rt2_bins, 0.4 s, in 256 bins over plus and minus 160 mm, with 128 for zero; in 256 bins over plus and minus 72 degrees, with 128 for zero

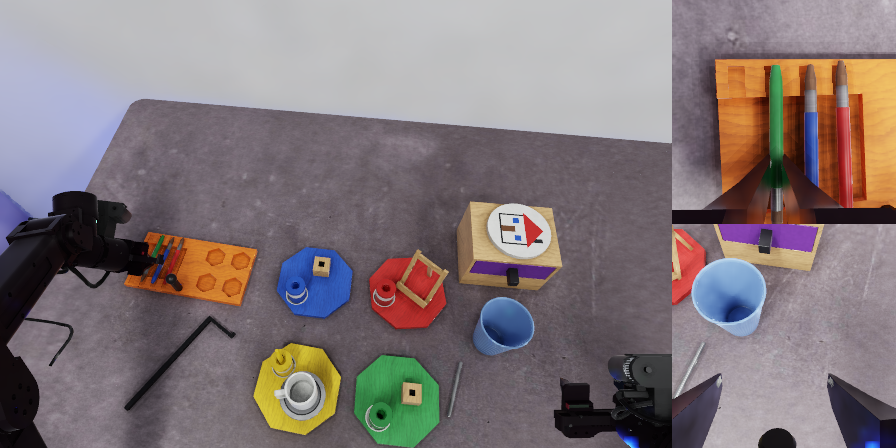R 294 -314 200, 57 8 -82, 14 -99 0, 69. L 470 413 20, 33 -20 -92, -9 -98 17, 7. Camera 152 -4 782, 51 7 -86, 12 -99 -1

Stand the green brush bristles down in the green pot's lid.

0 134 177 128 143 127 142 58 116 103 169 135 124 123 255
